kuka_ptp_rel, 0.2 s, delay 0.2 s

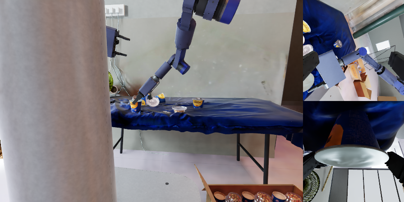R joints -37 109 96 -54 24 67 72, 413 31 61, -4 66 -75, -100 -7 -1, 82. L joints 25 98 -82 -84 -63 72 5, 474 102 340, 24 -93 -27, -36 -34 87, 81. Camera -411 -202 217, 97 18 -18, 18 -98 0

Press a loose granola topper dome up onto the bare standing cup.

R: PTP_REL {A1 4.13, A2 -1.60, A3 -1.58, A4 -1.27, A5 -1.19, A6 2.75, A7 -2.86}
R: GRIP(82.0)
L: GRIP(81.6)
